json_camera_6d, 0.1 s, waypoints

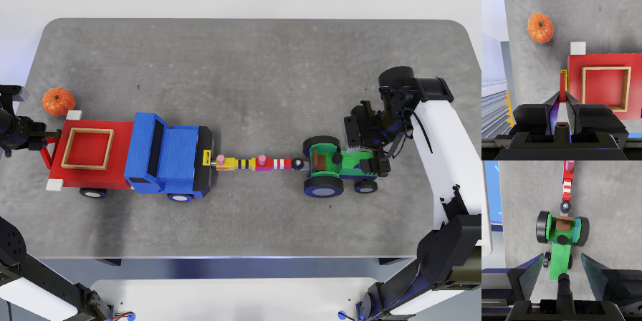R 258 -20 765, -20 35 91, -6 -94 35, 71. L -451 -39 768, 1 18 98, 100 4 -2, 10. Camera 835, 1 -41 -91
{"right": {"position": [0.258, -0.020, 0.765], "rotation": [-0.978, -0.018, -0.207, -0.057, -0.936, 0.347], "gripper": 0.071}, "left": {"position": [-0.451, -0.039, 0.768], "rotation": [0.039, -0.982, 0.184, 0.999, 0.036, -0.019], "gripper": 0.010}}

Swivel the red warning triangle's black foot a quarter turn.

{"right": {"position": [0.273, -0.018, 0.769], "rotation": [-0.989, -0.091, -0.121, 0.035, -0.914, 0.404], "gripper": 0.071}, "left": {"position": [-0.452, -0.038, 0.768], "rotation": [0.036, -0.982, 0.185, 0.999, 0.035, -0.012], "gripper": 0.000}}
